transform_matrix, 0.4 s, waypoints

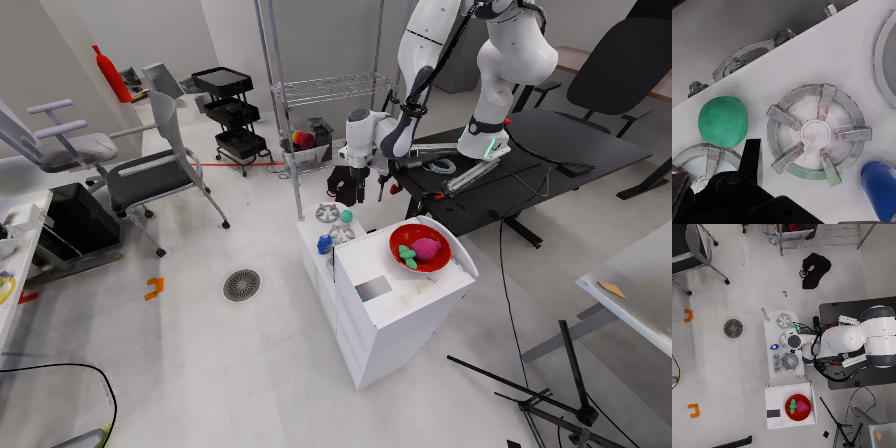R 525 -13 282, -12 -2 -99, 43 90 -6, 83. Camera 911 675 951, -25 -63 -73, -93 37 0
matrix: -0.894 0.433 -0.116 0.525 0.438 0.899 -0.016 -0.013 0.098 -0.065 -0.993 0.282; gripper: 0.083

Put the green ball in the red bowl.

matrix: -0.821 0.554 -0.141 0.535 0.560 0.828 -0.008 -0.141 0.112 -0.086 -0.990 0.148
